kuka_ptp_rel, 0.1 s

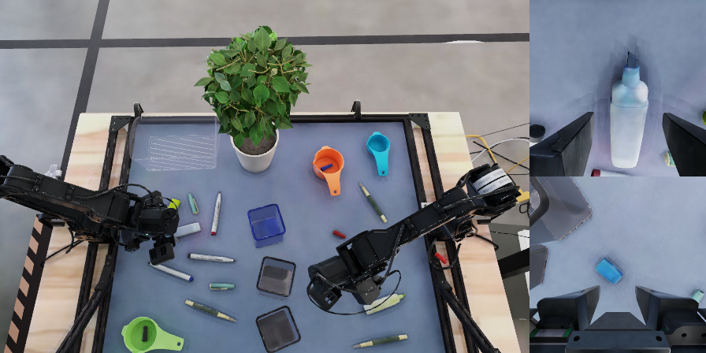R joints 23 100 62 -42 -3 -109, -142 -152 52, -11 13 -99, 67 -72 -17, 47. L joints -8 61 21 -33 -8 157, 1 270 24, 10 -32 -94, 96 29 1, 46. Camera -295 29 1035, 41 -1 -91, -1 -100 1

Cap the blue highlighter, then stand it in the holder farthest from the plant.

R: PTP_REL {A1 0.22, A2 2.04, A3 2.81, A4 -2.36, A5 0.65, A6 -9.27}
R: GRIP(45.6)
L: GRIP(45.5)
